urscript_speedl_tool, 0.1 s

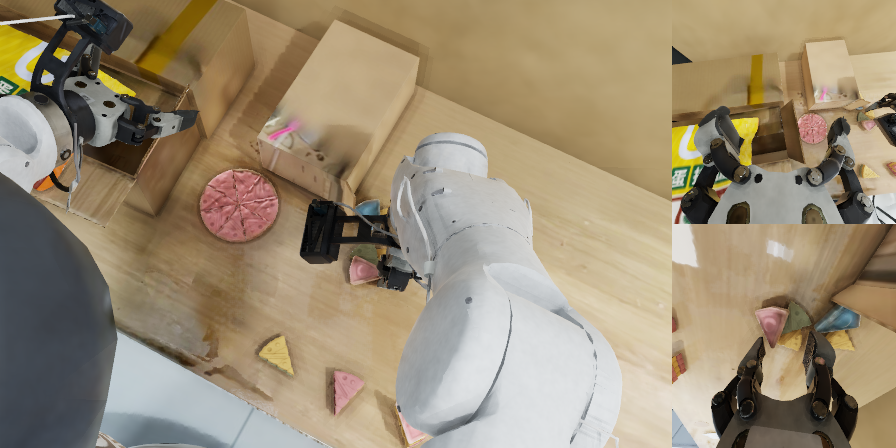R 67 947 326, -19 98 3, 15 0 99, 55. L -207 750 467, 48 56 68, 82 0 -58, 120. Camera 965, 0 93 37, 100 0 0

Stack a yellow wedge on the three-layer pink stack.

speedl(in_tool([0.000, 0.000, 0.000, 0.00, 0.00, 0.00]), a=5) # right
rq_move(180) # right
speedl(in_tool([0.000, 0.000, 0.000, 0.00, 0.00, 0.00]), a=5) # left
rq_move(0) # left
